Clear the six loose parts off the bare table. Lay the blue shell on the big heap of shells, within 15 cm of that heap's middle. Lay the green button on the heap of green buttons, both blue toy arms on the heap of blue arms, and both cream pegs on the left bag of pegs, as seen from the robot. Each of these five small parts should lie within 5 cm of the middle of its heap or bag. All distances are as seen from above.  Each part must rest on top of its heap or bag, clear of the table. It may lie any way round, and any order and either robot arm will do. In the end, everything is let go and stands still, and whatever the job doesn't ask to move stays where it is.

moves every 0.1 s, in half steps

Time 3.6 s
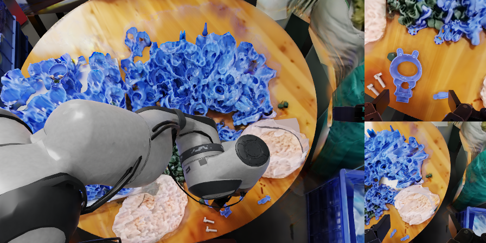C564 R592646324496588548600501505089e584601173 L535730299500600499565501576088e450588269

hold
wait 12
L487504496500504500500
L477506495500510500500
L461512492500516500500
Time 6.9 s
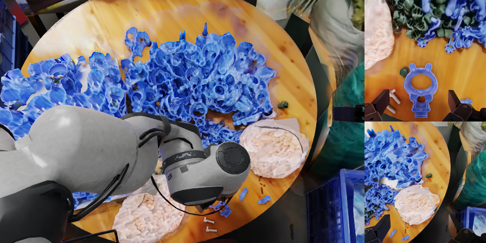C564 R592646324496588548600501505089e584601173 L525733297500600501575500567088e447586266

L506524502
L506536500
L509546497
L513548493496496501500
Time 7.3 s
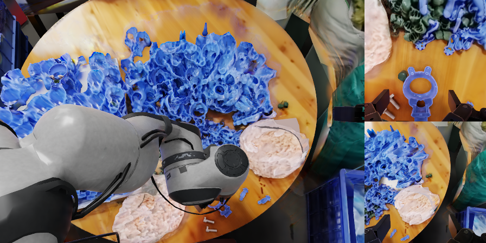C564 R592646324496588548600501505089e584601173 L525735297500600502576499565088e448587267

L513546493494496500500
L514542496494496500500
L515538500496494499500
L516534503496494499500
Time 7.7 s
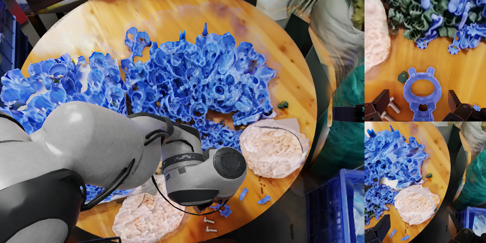C564 R592646324496588548600501505089e584601173 L524739297500600501576499564088e449589270

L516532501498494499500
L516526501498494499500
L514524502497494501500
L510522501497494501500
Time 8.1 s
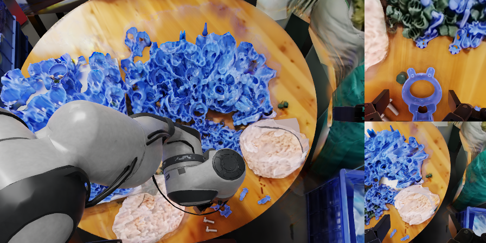C564 R592646324496588548600501505089e584601173 L525741296500600501576499564088e449589271

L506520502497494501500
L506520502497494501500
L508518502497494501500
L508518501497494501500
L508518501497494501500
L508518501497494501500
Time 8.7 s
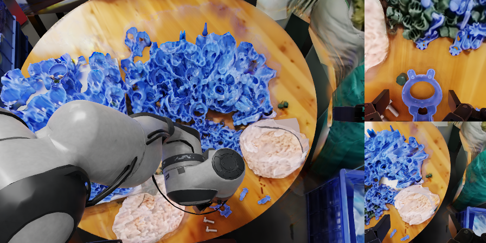C564 R592646324496588548600501505089e584601173 L524741297500600501576499565088e450590271

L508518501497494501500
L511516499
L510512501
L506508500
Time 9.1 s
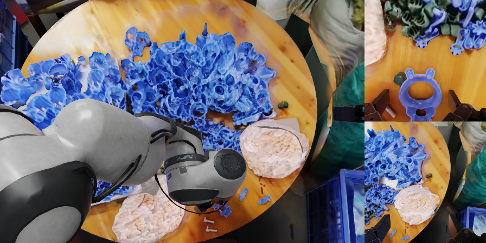C564 R592646324496588548600501505089e584601173 L525743296500600500575500566088e451591273

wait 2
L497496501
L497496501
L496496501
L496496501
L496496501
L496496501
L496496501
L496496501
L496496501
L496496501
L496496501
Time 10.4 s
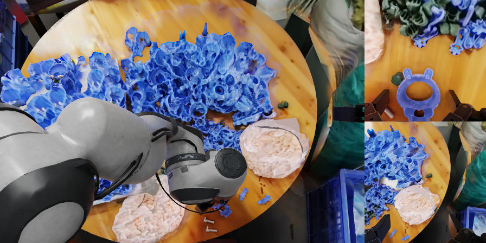C564 R592646324496588548600501505089e584601173 L526744297500600500574500567088e451592274

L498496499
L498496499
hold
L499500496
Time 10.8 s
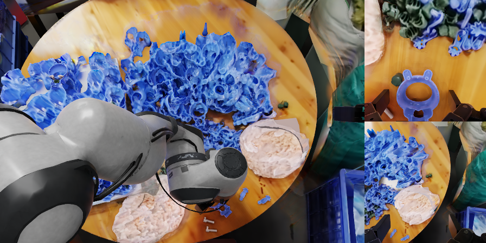C564 R592646324496588548600501505089e584601173 L526743297500600500574500567088e451592273

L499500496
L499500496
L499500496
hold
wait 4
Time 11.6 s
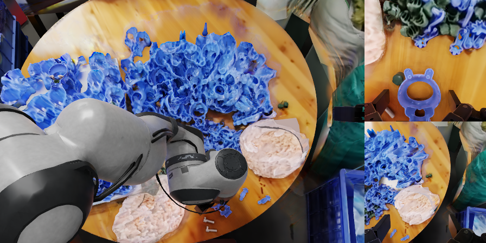C564 R592646324496588548600501505089e584601173 L526743297499600500575500567088e451591273

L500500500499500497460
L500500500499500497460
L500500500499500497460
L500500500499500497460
